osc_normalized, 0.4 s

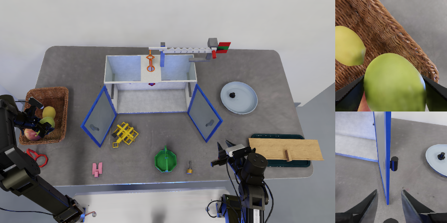R 233 -282 201, 83 22 -51, 26 -97 0, 30. L 359 459 106, 22 -22 -95, -58 -81 6, 68. Camera 7 -18 1002, 42 -6 -91, -3 -100 5

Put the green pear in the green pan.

[0.000, 0.000, 0.000, 0.000, 0.000, 0.000, 0.28, -0.290, -0.245, 0.251, 0.021, -0.127, -0.119, -0.33]
